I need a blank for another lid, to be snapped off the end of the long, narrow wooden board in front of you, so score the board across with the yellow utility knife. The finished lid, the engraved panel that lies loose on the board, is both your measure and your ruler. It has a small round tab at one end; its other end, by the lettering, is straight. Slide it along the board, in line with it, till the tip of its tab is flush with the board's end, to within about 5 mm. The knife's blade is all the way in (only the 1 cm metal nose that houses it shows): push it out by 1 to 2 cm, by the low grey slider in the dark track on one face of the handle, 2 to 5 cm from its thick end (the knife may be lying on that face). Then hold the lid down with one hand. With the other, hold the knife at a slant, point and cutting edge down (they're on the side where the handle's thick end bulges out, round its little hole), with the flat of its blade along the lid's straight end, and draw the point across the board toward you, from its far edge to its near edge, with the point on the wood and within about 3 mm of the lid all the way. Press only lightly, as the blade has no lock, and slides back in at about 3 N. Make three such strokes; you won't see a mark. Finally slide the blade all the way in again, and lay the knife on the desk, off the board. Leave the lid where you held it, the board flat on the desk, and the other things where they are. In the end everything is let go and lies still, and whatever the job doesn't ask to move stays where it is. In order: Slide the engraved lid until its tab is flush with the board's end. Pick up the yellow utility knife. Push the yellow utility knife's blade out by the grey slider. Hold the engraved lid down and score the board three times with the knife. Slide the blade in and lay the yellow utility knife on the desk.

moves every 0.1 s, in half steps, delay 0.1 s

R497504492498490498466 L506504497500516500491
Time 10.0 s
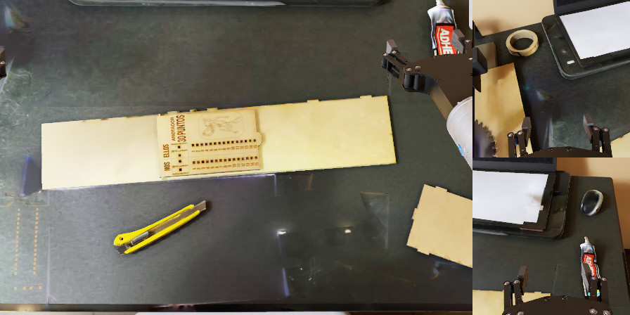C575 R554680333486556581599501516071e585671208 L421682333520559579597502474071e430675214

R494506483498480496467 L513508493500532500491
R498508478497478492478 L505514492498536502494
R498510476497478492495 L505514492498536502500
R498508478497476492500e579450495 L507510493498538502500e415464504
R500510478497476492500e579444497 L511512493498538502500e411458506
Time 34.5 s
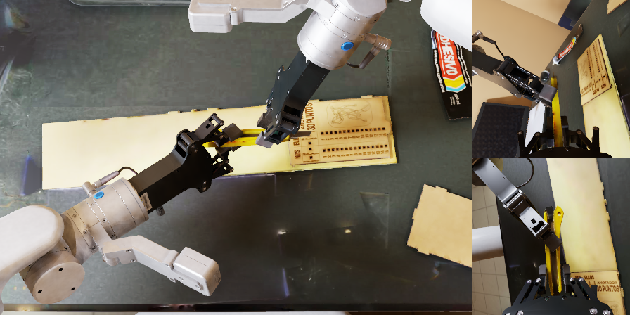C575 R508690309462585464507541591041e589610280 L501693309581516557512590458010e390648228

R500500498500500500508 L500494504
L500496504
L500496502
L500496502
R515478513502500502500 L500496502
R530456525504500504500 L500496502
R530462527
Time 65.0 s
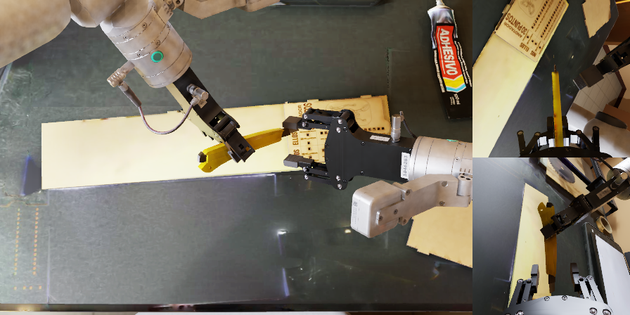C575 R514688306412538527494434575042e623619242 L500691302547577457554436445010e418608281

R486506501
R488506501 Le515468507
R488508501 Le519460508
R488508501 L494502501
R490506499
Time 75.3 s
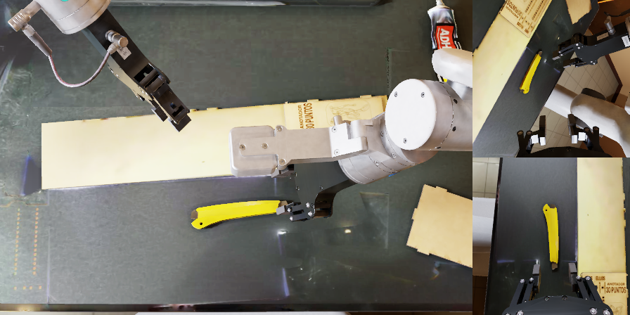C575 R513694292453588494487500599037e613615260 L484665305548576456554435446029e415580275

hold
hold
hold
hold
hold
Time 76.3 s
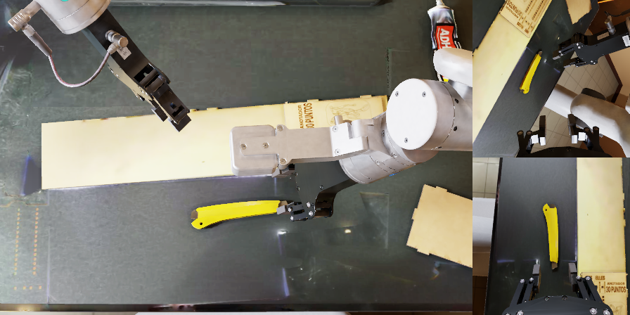C575 R513694292453588494488500599037e614615260 L484665305548576456554435446029e415580275

done
